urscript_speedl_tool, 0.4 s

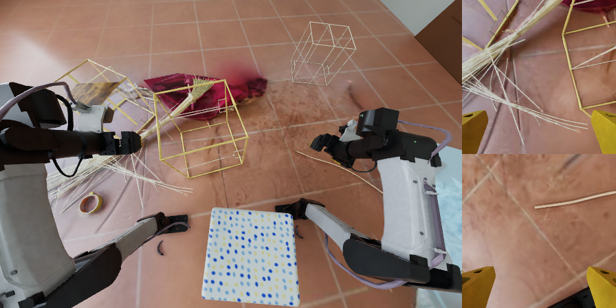R 388 471 199, 5 94 33, 86 12 -49, 84. L -341 386 187, -4 88 47, 100 2 6, 94. Camera 690, 3 93 36, 100 -3 0

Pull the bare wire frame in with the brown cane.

speedl(in_tool([0.015, 0.012, 0.087, -0.16, -0.09, 0.65]), a=5) # right
rq_move(40) # right
speedl(in_tool([0.000, 0.000, 0.000, 0.00, 0.00, 0.00]), a=5) # left
rq_move(0) # left
